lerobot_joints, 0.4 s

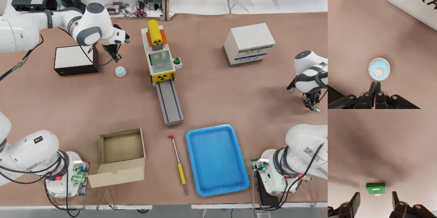R joints -44 26 19 -134 -64 119 -19, 314 -824 28, -48 -54 -69, 75 -67 1, 54. L joints 33 41 -63 -111 46 123 -4, 561 295 129, -1 0 -100, -74 -68 1, 0. Camera -86 18 1053, 35 1 -94, -1 -100 -1
{"right_j1.pos": -43.8, "right_j2.pos": 26.1, "right_j3.pos": 19.0, "right_j4.pos": -134.4, "right_j5.pos": -63.6, "right_j6.pos": 119.1, "right_j7.pos": -18.7, "right_grip.pos": 65, "left_j1.pos": 33.3, "left_j2.pos": 41.5, "left_j3.pos": -63.5, "left_j4.pos": -110.6, "left_j5.pos": 45.8, "left_j6.pos": 122.8, "left_j7.pos": -3.6, "left_grip.pos": 0}

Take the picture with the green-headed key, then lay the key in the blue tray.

{"right_j1.pos": -44.8, "right_j2.pos": 26.8, "right_j3.pos": 18.3, "right_j4.pos": -134.8, "right_j5.pos": -64.5, "right_j6.pos": 121.3, "right_j7.pos": -18.5, "right_grip.pos": 65, "left_j1.pos": 33.3, "left_j2.pos": 41.5, "left_j3.pos": -63.5, "left_j4.pos": -110.6, "left_j5.pos": 45.9, "left_j6.pos": 122.8, "left_j7.pos": -3.6, "left_grip.pos": 0}
